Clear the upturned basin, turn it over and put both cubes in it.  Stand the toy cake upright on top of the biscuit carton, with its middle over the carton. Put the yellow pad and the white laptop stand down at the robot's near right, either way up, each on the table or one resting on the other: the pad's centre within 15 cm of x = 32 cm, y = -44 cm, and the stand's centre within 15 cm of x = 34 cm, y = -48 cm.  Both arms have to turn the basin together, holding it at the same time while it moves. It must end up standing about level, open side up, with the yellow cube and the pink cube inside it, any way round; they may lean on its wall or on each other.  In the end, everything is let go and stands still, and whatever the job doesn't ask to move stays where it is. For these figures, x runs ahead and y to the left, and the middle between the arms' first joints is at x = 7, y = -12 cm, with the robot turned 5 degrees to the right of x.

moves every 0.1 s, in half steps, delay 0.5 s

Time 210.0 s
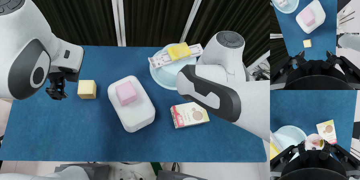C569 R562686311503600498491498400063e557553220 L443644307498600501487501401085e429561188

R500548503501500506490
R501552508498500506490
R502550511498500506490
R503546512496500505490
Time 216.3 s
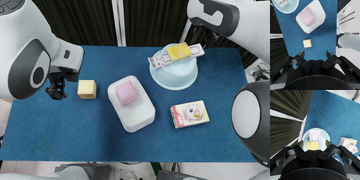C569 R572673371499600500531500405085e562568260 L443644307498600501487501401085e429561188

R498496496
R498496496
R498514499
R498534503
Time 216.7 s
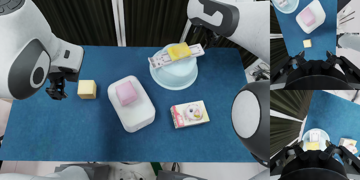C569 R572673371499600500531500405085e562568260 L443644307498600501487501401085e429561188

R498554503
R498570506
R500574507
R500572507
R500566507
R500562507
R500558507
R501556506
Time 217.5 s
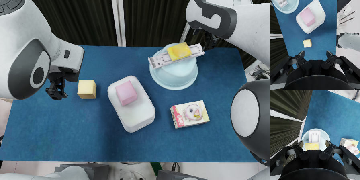C569 R572678371499600500531500405085e562569261 L443644307498600501487501401085e429561188

R501544506
R501532506
R500522507
R500516507
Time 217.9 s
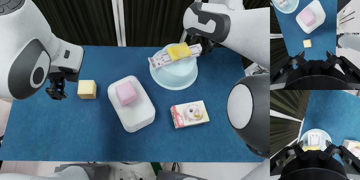C569 R572686371499600500531500405085e562571264 L443644307498600501487501401085e429561188

R501514506500500500460
R499512504500500500460
R500508503500500500460
R500504503500500500460
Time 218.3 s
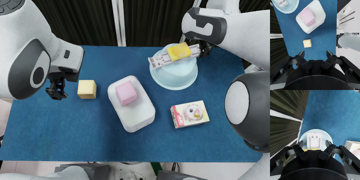C569 R572690371499600500531500405085e562572265 L443644307498600501487501401085e429561188

R500480503500500500460
R500458503500500500460
R504444498500500500460
R505432489
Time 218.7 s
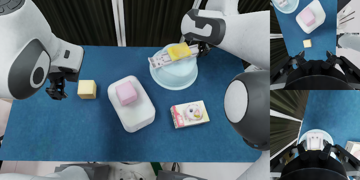C569 R572691371499600500531500405058e562573266 L443644307498600501487501401085e429561188

R522434447
R538440411
R555454367
R565466332
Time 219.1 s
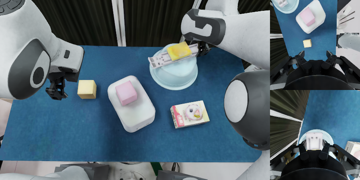C569 R572690372500600501531501405058e562572265 L443644307498600501487501401085e429561188

R572472317
R572476310
R569478310
R565478312
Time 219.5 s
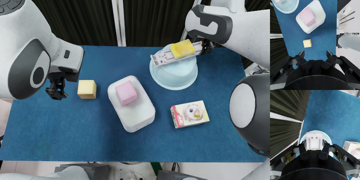C569 R577685367500600501530501404058e563568260 L443644307498600501487501401085e429561188

R564480317
R563480318
R564482321
R562482323
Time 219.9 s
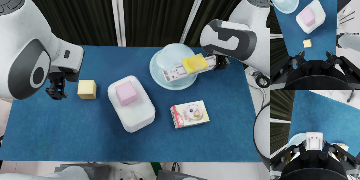C569 R589684344500600499530499404058e565561246 L443644307498600501487501401085e429561188

R561484324504496501490
R560484326506496502490
R557498334506496502490
R554510338506496502490
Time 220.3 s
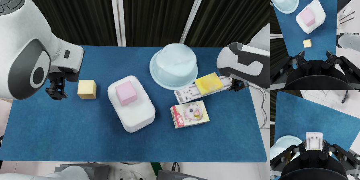C569 R601684320500600498530498405058e564555231 L443644307498600501487501401085e429561188

R537542371506496502490
R520568401505496504490
R502594442505496504490
R495612469
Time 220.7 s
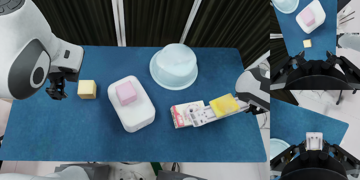C569 R613685296501600497530497405058e563553217 L443644307498600501487501401085e429561188

R495612486
R495608494
R497590498
R500572500
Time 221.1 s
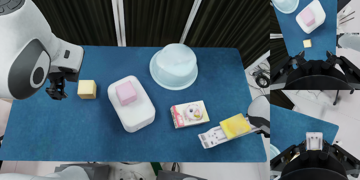C569 R619692279501600500530500405058e564553213 L443644307498600501487501401085e429561188

R503552502
R506540505
R504524505
R504514505
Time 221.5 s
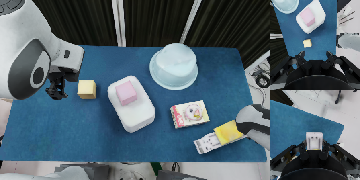C569 R618707278501600501531500405058e570554224 L443644307498600501487501401085e429561188

R503506502
R503500502
R504500501
hold
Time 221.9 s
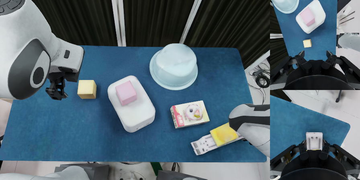C569 R618714277501600500532499405058e574557234 L443644307498600501487501401085e429561188

hold
hold
hold
hold
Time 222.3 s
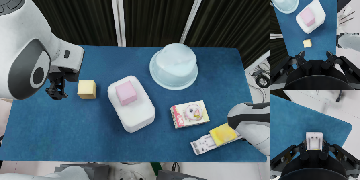C569 R618715278501600500532499405058e574558236 L443644307498600501487501401085e429561188

hold
hold
hold
hold
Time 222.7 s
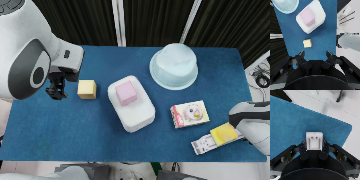C569 R619714278500600501532501405058e574558236 L443644307498600501487501401085e429561188

hold
hold
hold
hold
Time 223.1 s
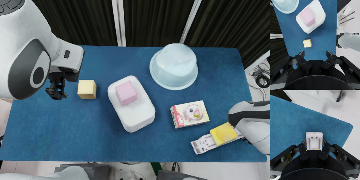C569 R618715278500600500531500405058e574558236 L443644307498600501487501401085e429561188

R499498502500500500527
R499498502500500500527
R499498502500500500527
R500498500500500500519
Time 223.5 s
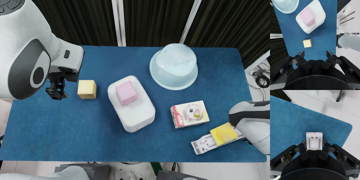C569 R619715278500600500531500405058e574558236 L443644307498600501487501401085e429561188

R498476499500500500507
R500454497
R497434500 L517510515498500496460
R494418505504498501500 L530518530499502492460
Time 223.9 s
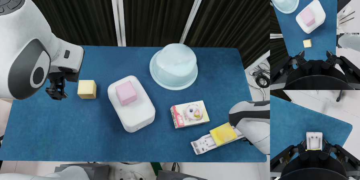C569 R619715278500600500532500405078e574558236 L443644307498600501487501401085e429561188

R481418533507478508500 L565538560496504482460
R470424555511458513500 L595556587492506474460
R458434591515430521500 L616574609488508469460
R451446615518414526500 L626584626485510467460
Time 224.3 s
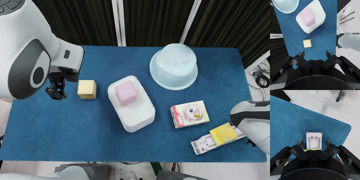C569 R619713278499600498532498405085e573557233 L443644307498600501487501401083e429560189

R451456632524402528500 L629590636483510465472
R453464639527398527500 L629590639483510465486
R457474640530398524460 L628588640485508467500
R462484641533398522460 L628586640486508465500
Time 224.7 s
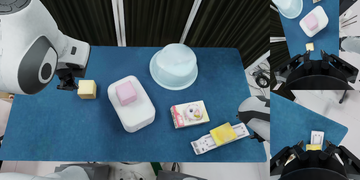C569 R616702284493600501548504412085e570555226 L453648314508600502486504401028e429557199

R462490641537400520460 L628584640489508465500
R463492642542402521460 L628584640490510466500
R463490642546404519460 L628584640493508465499
R465486643550406519460 L631584640493508465499
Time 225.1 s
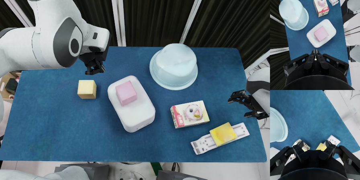C569 R607693304475596509583526450082e569555230 L472660331525597495482500402001e433553226

R470486636553412519475 L629580632493508465499
R474486630554418517490 L625576624493508465499
R486490604547436514500 L603562603494508471499
R493494581538452513500 L582548585493506475499
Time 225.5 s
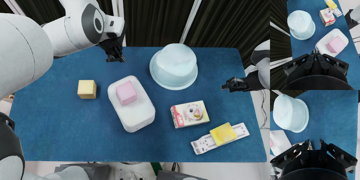C569 R599689325459590512591541506025e570559241 L490671349541590489478498402001e441559252

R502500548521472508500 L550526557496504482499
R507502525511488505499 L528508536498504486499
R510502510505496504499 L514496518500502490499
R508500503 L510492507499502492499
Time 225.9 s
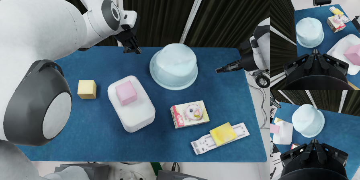C569 R592685345445582515574539555002e573565252 L507682365554583486476499403001e447570272

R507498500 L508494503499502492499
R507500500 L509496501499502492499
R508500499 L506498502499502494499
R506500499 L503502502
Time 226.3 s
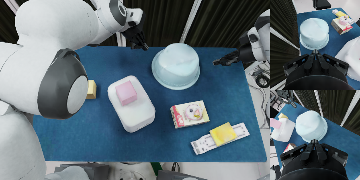C569 R591685351441579515565536567002e575568257 L512686372557581484474499403001e449577281

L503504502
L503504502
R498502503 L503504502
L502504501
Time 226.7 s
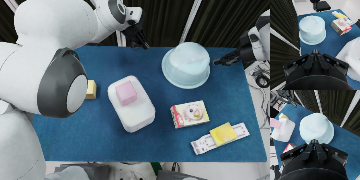C569 R592685351440579515565536567002e576568257 L513685372559579484474500404001e449578281

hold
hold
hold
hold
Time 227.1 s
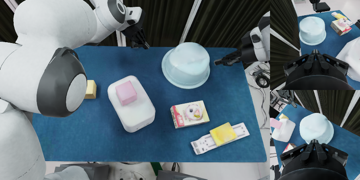C569 R592685351440578516565536567002e577568256 L513685372560578483473500404001e449578282

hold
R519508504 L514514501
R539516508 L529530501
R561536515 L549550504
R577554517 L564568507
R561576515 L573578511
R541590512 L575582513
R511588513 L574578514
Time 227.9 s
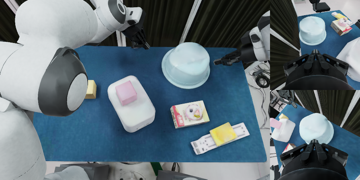C569 R593685352440579516565536567002e578570258 L514686372560578483473499404001e450579283

R489582515 L573570516
R477552518 L564546514
R471524519 L557526510500494503499
R473502517 L547506507500494503499
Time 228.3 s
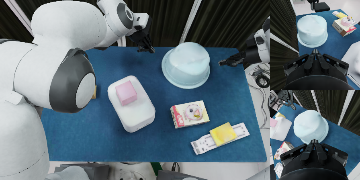C569 R602694353440579516565536567002e582575263 L523696371560578482472499404001e453585286

R474490516 L539496504500494503499
R475488511502502494499 L536492502502494504499
R473486510502502494499 L534494500502492504499
R479488505501502496499 L524498500502492504499
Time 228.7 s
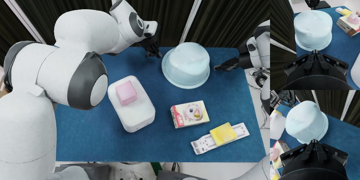C569 R599705354439578515564538567002e584581268 L533705372560578481471500404001e457592290

R486488499 L516500502499494504499
R485488497 L514500498499494504499
R485488497 L514500498499494504499
R485488497 L514500498499494504499
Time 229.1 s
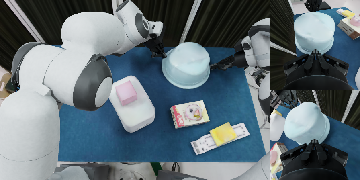C569 R596705357438577515563537568002e584581268 L538704371561577481471500404001e459593290

R485488497 L514500498499496504499
R485488494 L514500498
R481490491 L512500497
R481492491 L511502495
R482496494 L511502495
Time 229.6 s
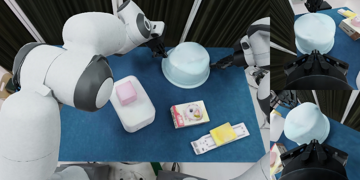C569 R596705357439578516564536568002e583581268 L538704372560578482472500404001e460593290

R482498497 L509502494
R482498497 L509502494
R482498497 L509502494
R482498497 L509502494
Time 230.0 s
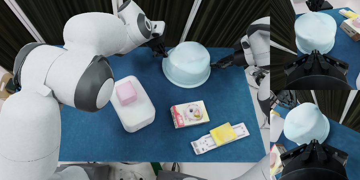C569 R596703357441579517565535567002e582580268 L539703372560578483474500404001e460593290

R484498498 L509502494
R484498498 L510502493
R484498498 L510502493
R484498498 L510502493
R484498498 L510502493
R486498499 L510502493
R486498499 L510502493
R480496500 L513500492500500500499
R477496501499498504499 L517498490
R474490501501498508499 L517494490499500494499
R473486500502498514499 L518488489497500490499
R470478500505498521499 L518480489495500484499
R468470499506498526499 L519472484493502475499
R469462495506498532499 L521462478491504469499
R470456493508496536499 L520454470489506465499
R469448488502496541499 L518446459480506463499
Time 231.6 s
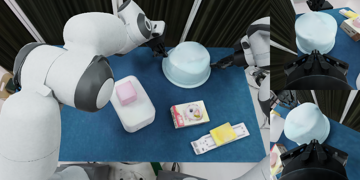C569 R596703357441579517566535567002e582579267 L539703373560578484474500403001e459593290

R467444484497496545499 L515440446473504463499
R467438478489498549499 L512432437462504464499
R465434477479502552499 L510424428456502465499
R463428476469506556499 L510416425445498467499
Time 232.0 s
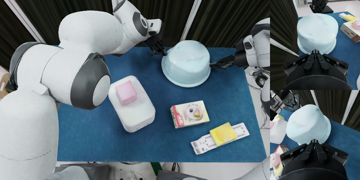C569 R594700355433572518563541566002e584579266 L538701374567572483476499403001e456593291

R463426476460508558499 L510408425435494470499
R464424481452510559499 L510402428426490473499
R467426488445512562499 L513398435420488477499
R470430500438516561499 L516398445415484480499
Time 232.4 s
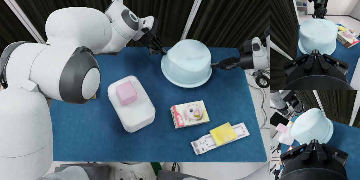C569 R591692350420558515553557563002e588579264 L536694370577558473476488404001e450593293

R474434508431518561499 L519400454410482484499
R476442520426520557499 L523408465407480489499
R478448526422520557499 L526416474403478494499
R482460534415520552499 L526428484400478499499
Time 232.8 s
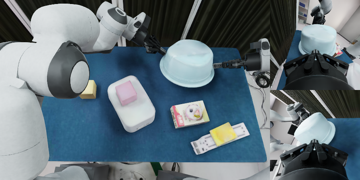C569 R587678344408538511539581543002e592579262 L533683364585538462479459411001e444593294

R486468539412520550499 L527440490399478503499
R488482543410522546499 L528456496398480507499
R490492545407520543499 L527468500397478512499
R488508541405520539499 L526484502398480515499
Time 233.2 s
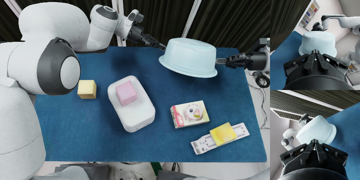C569 R585667344402517514518598505002e595581261 L531671363591517462487424436001e440593294

R487520538402520535499 L526498502399480520499
R485538534403520531499 L524514498401482524499
R483548530401518527499 L520524493403484528499
R481558523403516521499 L518534486406484530499
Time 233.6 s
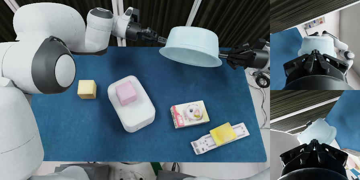C569 R586662350403505524494591458002e596582262 L531665368596504471499402482001e438593295

R480564517404514516499 L516540482409486533499
R479568512406514513499 L514546473412488535499
R478570506409514510499 L512550467417488536499
R476572495415512505499 L509554457425492539499
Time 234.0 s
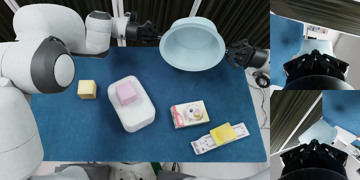C569 R586664354406503533474556422002e595582262 L531667373598503481510407534001e437593295

R474572488417510501499 L508556449429494540499
R472572477422506498499 L505554439435498542499
R469572468428502494499 L502552432442500542499
R468570459435498490499 L500548428451504541499
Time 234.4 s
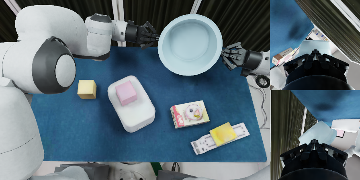C569 R586672356408512537464510407002e593582263 L530675375598512487518435574001e439593295

R469568455441496489499 L499542427456504540499
R469562455451494486499 L499538427464506536499
R470558456457492484499 L498534432472506532499
R476554462469492482499 L500528438483508527499
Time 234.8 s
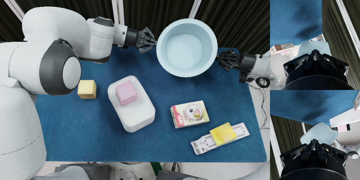C569 R585682356410524537457472414002e590582265 L528686374596525487521470593001e441593294

R476548468476492482499 L501524444490508525499
R480542473483492483499 L503520452496508522499
R483538475487490483499 L503516455499508519499
R487532478491490486499 L503510458500508517499
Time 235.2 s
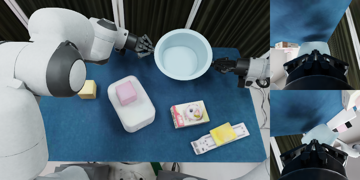C569 R583691351413537531453453425002e587581266 L526694369590538482523493597001e444592293

R487528481492490487499 L505506459499506514499
R490522483493490490499 L504498461499506512499
R490516483494490491499 L503494462500508510499
R492512484495490494499 L503488462500508507499
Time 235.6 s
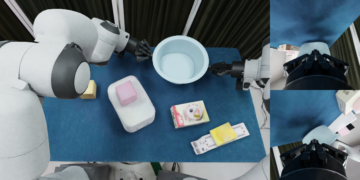C569 R582697349416546528449451430002e585580267 L524701367586547480523499597001e447592293

R490508483495492494499 L503490462498508506499
R492508484494492495499 L504490464499506504499
R492506484495492496499 L504490464499506504499
R492506484495490496499 L504490464499506504499
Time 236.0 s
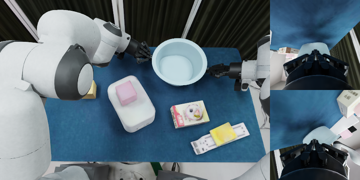C569 R581700349418550527447452430002e583580267 L524703367584551481523499597001e448592292

R492506484495490496499 L504490464498508503499
R492506484495490496499 L504490464498508503499
R491506486495490496499 L504490464498508503499
R491506486495490496499 L504490464498508503499
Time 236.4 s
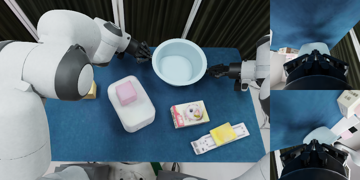C569 R581701349418551527447452430002e583580267 L523703367583552481523499597001e448591292

R492506487495490496499 L504490464498508503499
R492506487495492496499 L504490464498508503499
R492506487495492496499 L504490464498508503499
R492506487495492496499 L504490464498508503499
R492506487495492496499 L504490464498508503499
R510506480495492496499 L486490468498508503499
R528504476495492496499 L467490474498508503499
R552488469495490496499 L445472480498508503499
R576468464497492498499 L419454488498506503499
R593436464496494495499 L392430488506510509499
R604410467496496492499 L373414484513512512499
R578406471492496487499 L349426452534526525499
R547412473490496483499 L334446419554538534499
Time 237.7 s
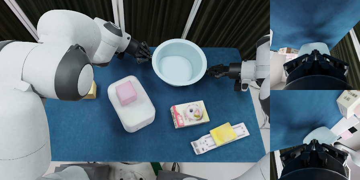C569 R582701348418552526447451430002e583579267 L523703366583552480524499597001e447590292

R486432465484498474540 L322468388569554545540
R434450454481500469540 L315482370575564550540
R386470442478502459540 L315486360572574555540
R356474429477502453540 L313486359569580558540
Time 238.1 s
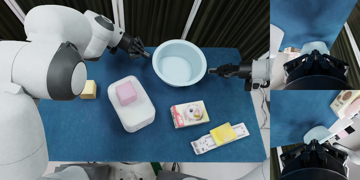C569 R591691345419553525447452430002e583575262 L510695369580557480528494596001e444584287

R345474424478504452540 L317486361562586558540
R346472422478506452540 L317486364556590558540
R352470424481506451531 L325486367545590557537
R360470430484508451519 L333488373536586556525
